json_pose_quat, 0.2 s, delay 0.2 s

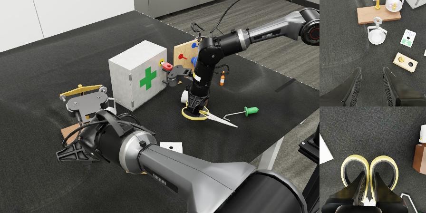R 328 -77 83, 12 2 -99, 43 -90 4, 14. L 287 294 200, 61 -18 -77, -29 -96 0, 31. Camera -143 470 685, 59 -50 -64, -65 -76 -1
{"right": {"position": [0.328, -0.077, 0.083], "rotation": [0.004, 0.973, 0.221, 0.062], "gripper": 0.014}, "left": {"position": [0.287, 0.294, 0.200], "rotation": [0.050, 0.931, -0.137, 0.334], "gripper": 0.031}}

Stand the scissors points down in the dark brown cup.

{"right": {"position": [0.372, -0.139, 0.128], "rotation": [0.029, 0.973, 0.154, 0.167], "gripper": 0.000}, "left": {"gripper": 0.032}}
